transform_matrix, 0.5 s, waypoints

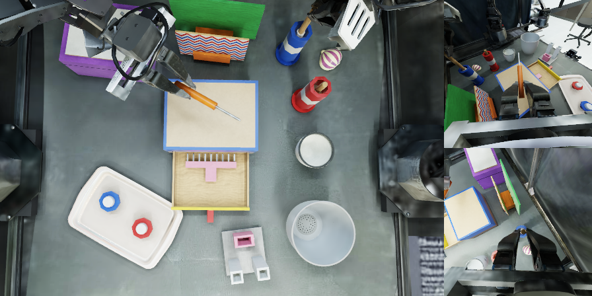R 278 -179 197, 28 51 -81, 88 -48 1, 10. L 140 42 182, -46 -74 -50, -85 53 0, 12. Camera -5 -1 700, 8 -3 -100, 0 -100 3
right matrix: 0.385 0.878 0.285 0.278 0.714 -0.479 0.511 -0.179 0.585 0.007 -0.811 0.197; gripper: 0.010
left matrix: -0.263 -0.850 -0.457 0.140 -0.422 0.527 -0.737 0.042 0.868 -0.001 -0.497 0.182; gripper: 0.012

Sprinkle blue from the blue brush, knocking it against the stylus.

right matrix: 0.374 0.877 0.302 0.270 0.707 -0.481 0.519 -0.170 0.600 0.019 -0.800 0.290; gripper: 0.000
left matrix: -0.263 -0.849 -0.458 0.139 -0.422 0.528 -0.737 0.042 0.868 0.000 -0.497 0.182; gripper: 0.000
